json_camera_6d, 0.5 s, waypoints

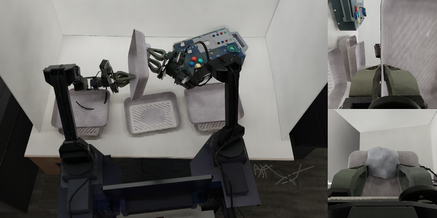R -69 -235 1251, -83 -56 9, -25 50 83, 50. L -136 -139 1285, 99 -14 0, -6 -49 -87, 2. Camera 1233, 0 -50 -86
{"right": {"position": [-0.069, -0.235, 1.251], "rotation": [0.504, -0.662, 0.554, -0.251, 0.502, 0.828], "gripper": 0.050}, "left": {"position": [-0.136, -0.139, 1.285], "rotation": [-0.119, -0.860, 0.497, -0.064, -0.492, -0.868], "gripper": 0.002}}

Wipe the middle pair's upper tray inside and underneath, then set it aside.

{"right": {"position": [-0.068, -0.150, 1.204], "rotation": [0.459, -0.681, 0.571, -0.247, 0.519, 0.818], "gripper": 0.030}, "left": {"position": [-0.137, -0.139, 1.288], "rotation": [-0.126, -0.858, 0.498, -0.062, -0.494, -0.867], "gripper": 0.000}}
